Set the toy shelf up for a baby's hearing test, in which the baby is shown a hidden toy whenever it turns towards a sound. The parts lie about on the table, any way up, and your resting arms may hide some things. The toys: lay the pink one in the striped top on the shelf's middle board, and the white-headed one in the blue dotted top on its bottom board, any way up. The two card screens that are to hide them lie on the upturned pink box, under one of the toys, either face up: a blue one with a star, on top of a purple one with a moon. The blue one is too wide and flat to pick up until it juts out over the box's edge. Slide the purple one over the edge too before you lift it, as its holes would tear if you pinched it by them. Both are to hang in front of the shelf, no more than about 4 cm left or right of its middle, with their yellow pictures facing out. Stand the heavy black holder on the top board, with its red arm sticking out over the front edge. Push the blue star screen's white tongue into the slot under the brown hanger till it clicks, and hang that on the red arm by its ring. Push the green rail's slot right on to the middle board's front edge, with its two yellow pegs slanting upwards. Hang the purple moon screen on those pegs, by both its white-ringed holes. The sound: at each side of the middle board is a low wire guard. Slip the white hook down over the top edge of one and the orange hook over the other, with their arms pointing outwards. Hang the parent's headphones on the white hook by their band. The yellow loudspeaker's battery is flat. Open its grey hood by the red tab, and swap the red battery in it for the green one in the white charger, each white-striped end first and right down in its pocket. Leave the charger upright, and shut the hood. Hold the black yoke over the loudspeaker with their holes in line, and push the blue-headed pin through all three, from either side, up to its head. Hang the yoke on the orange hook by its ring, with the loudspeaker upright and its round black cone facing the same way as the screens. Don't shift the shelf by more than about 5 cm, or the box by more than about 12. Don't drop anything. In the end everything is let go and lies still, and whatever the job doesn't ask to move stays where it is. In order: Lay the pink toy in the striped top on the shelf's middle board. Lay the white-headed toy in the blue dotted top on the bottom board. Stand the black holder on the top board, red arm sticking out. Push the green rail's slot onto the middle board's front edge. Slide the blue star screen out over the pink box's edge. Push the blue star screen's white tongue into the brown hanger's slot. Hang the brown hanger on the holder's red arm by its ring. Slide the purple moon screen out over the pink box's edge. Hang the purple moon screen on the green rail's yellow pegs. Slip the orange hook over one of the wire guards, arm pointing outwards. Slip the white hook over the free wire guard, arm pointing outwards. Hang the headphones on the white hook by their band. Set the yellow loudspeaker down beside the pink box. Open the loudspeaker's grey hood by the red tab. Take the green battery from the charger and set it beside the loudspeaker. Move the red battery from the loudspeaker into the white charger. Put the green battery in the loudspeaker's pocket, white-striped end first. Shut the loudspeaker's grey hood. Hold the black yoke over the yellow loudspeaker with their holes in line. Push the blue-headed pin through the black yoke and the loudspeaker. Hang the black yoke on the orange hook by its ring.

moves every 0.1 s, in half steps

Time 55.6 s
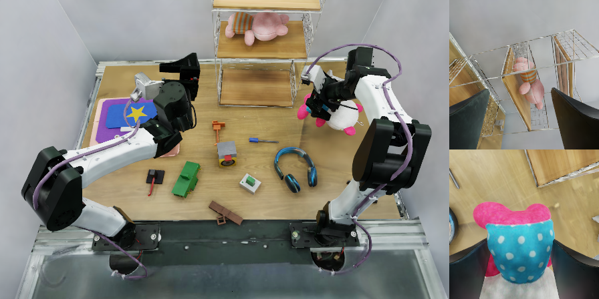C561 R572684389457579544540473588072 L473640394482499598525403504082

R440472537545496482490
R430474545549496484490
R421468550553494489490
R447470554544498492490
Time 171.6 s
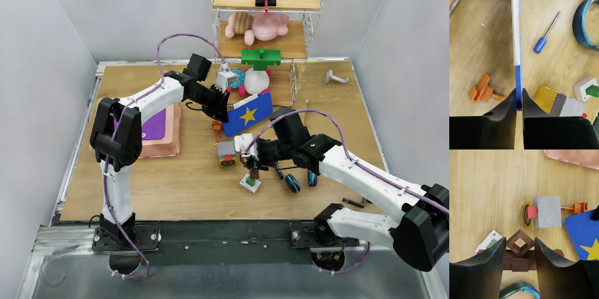C561 R512685339421560513493470595035 L503696387571569514549465420005

R502450580506522536490
R500454574504520534490
R502454580506522534490
R502452582506522536490
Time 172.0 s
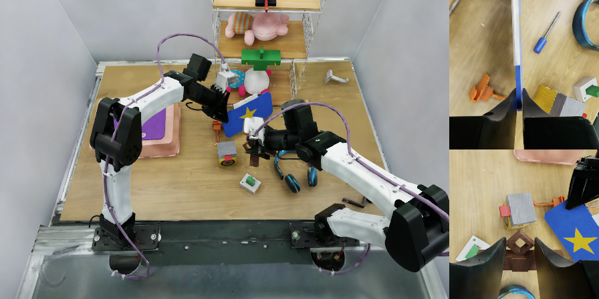C561 R514682349417551524508470595035 L503696387571569514549465420005

R502454574508520532490
R502450582510524535490
R502448586512526537490
R502452580510522533490
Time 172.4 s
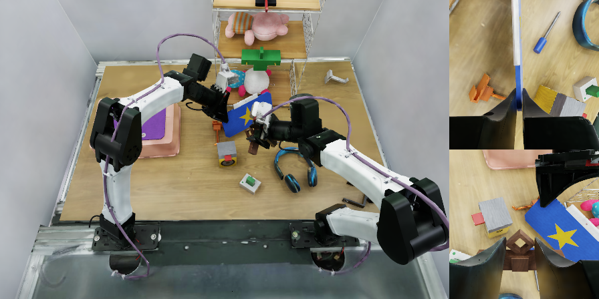C561 R516679361416540537528473592035 L503696387571569514549465420005

R506450590512526535490
R503446596514530537490
R502448582515526531490
R504446590514530533490
